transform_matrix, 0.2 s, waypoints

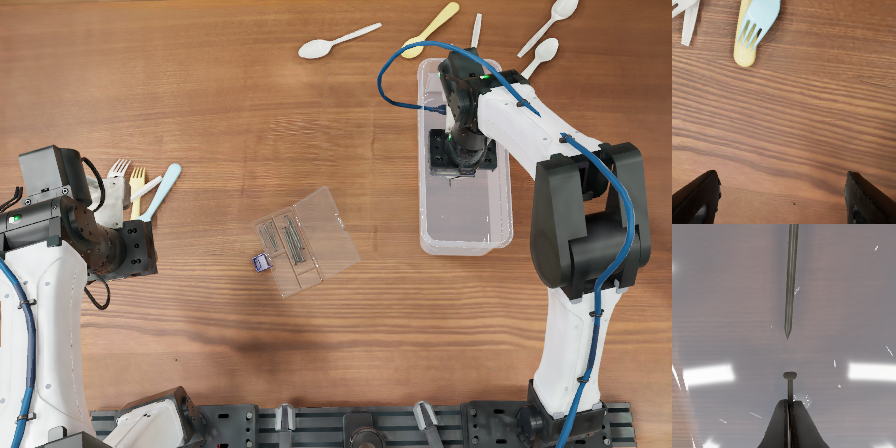R 402 -162 16, 0 3 -100, -4 -100 -3, 1. L 228 315 146, 15 3 -99, 16 -99 0, 60. Camera 33 31 901, 30 0 -95, -2 -100 -1
right matrix: 0.999 -0.036 -0.003 0.402 -0.036 -0.999 0.029 -0.162 -0.004 -0.029 -1.000 0.016; gripper: 0.001
left matrix: 0.976 0.157 0.154 0.228 0.155 -0.988 0.025 0.315 0.156 -0.001 -0.988 0.146; gripper: 0.060

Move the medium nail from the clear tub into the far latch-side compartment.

right matrix: 0.999 -0.036 -0.002 0.403 -0.036 -0.999 0.007 -0.165 -0.003 -0.007 -1.000 0.027; gripper: 0.000
left matrix: 0.976 0.156 0.154 0.228 0.155 -0.988 0.025 0.316 0.156 0.000 -0.988 0.146
